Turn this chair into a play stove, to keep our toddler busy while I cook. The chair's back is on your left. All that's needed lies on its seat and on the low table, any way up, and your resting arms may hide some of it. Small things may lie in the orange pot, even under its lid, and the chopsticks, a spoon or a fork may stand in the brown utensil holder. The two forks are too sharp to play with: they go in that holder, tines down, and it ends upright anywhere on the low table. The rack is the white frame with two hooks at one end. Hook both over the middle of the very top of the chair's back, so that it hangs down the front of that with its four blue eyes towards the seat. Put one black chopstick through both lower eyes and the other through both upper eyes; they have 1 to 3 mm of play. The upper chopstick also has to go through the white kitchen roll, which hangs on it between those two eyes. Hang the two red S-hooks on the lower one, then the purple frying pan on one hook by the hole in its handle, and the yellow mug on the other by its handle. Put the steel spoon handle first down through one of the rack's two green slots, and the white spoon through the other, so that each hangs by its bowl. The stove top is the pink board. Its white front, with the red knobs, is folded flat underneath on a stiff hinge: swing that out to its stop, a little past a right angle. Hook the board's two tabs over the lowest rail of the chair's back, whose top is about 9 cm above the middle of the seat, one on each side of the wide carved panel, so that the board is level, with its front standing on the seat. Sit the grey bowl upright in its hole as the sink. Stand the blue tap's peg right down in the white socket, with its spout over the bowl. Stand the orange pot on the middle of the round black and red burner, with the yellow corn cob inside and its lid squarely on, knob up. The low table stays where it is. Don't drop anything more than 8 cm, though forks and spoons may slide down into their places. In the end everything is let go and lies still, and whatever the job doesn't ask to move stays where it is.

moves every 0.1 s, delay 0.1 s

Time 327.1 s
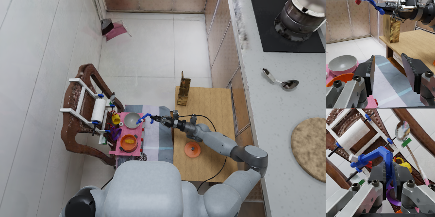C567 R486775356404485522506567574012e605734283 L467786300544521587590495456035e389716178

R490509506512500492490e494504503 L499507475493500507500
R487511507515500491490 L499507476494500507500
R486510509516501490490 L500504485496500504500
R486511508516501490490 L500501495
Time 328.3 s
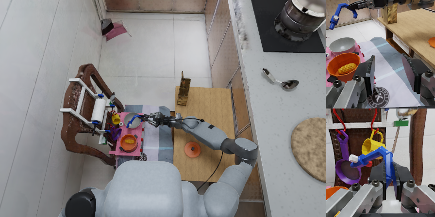C567 R468789362403511521521500598012e596735292 L466790289541535585590500457035e391705174

R484510505516500490490
R483509504516499490490
R483510505516499490490e491506503
R484510506516500490490e491508501
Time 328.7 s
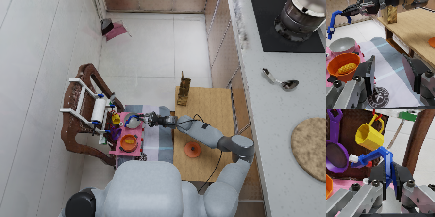C567 R461793364405520524519474595012e593734295 L466790289541535585590500457035e391705174

R484508507516501491490
R484508505516500491490
R483508504516500491490
R484509505516500490490
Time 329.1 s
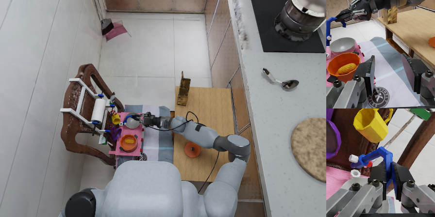C567 R455797366409527531514450585012e589736296 L466790289541535585590500457035e391705174

R483508503514499489490
R483507503511499490490
R489502502507500494490e493503503
R491503500503500495490e495503501
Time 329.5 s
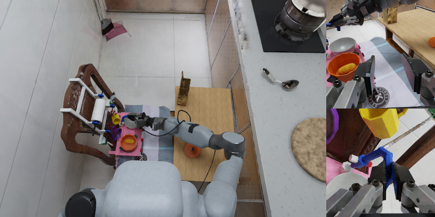C567 R448801367412533535505434575012e585735300 L466790289541535585590500457035e391705174

R492504501502500494490
R490502500502500494490
R493499500501500496490
R495501499501500497490
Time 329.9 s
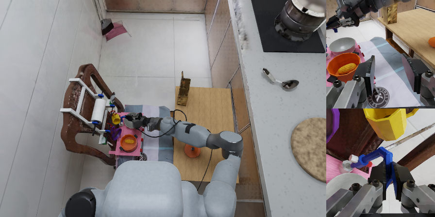C567 R445802368415539537501432573012e582736301 L466790289541535585590500457035e391705174

R496503500501500497490
R495503500501499497490
R495503500501499497490
R496503502501500496490
